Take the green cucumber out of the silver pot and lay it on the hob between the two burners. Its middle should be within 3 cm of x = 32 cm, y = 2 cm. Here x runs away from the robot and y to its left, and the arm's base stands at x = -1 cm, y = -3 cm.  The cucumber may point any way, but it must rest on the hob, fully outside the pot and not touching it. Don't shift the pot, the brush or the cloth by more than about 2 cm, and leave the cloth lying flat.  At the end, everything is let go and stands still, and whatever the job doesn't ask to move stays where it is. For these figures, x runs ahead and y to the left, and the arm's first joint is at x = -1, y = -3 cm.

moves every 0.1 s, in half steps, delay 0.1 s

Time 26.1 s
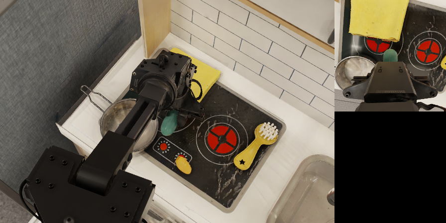C567 R507677326501600500408501540023

R546528497498506500490
R532540499
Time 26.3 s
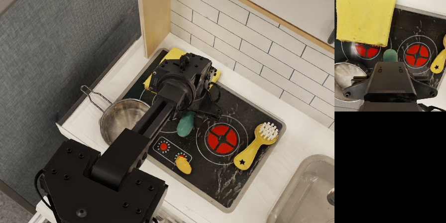C567 R512678326501600499409501542023

R513552494
R503560490498502502490
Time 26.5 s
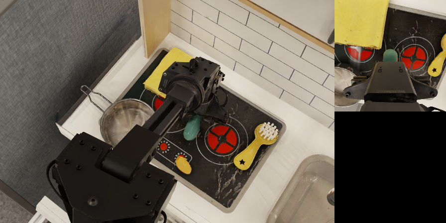C567 R514681326500600498409501542023

R496548488
R497536490
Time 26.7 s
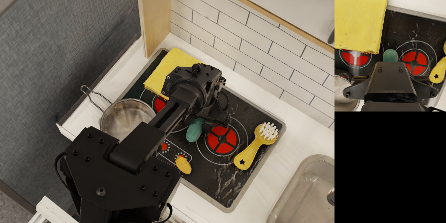C567 R514686326501600499409501541023

R499520496498502500514
R500512498498502500514
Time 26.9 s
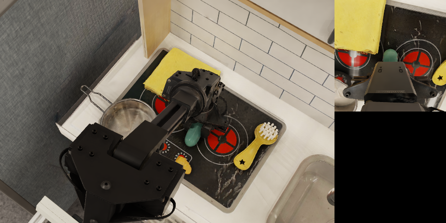C567 R514688326500600498409501542025

R500508498498502500510
R500508498
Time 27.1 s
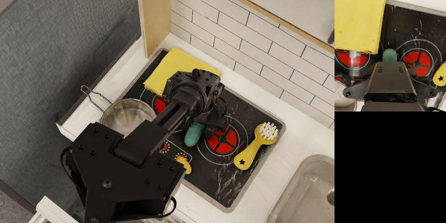C567 R514688325500600498409501542035

R500506498
R499508496
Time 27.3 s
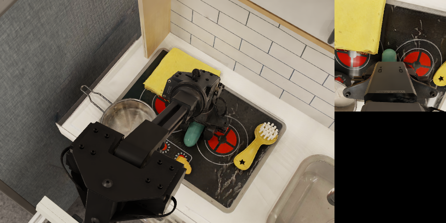C567 R514689325500600498409501542035

R500504498
hold
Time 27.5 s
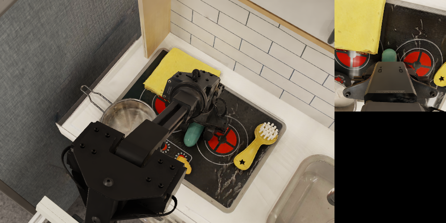C567 R514689325500600497409501542035

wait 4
R503482506504500499500
R507462509504500497500
R507442507
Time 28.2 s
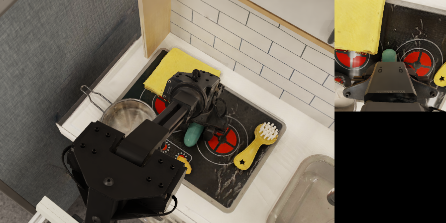C567 R514689325500600497409501542035

R505428503
R505422503
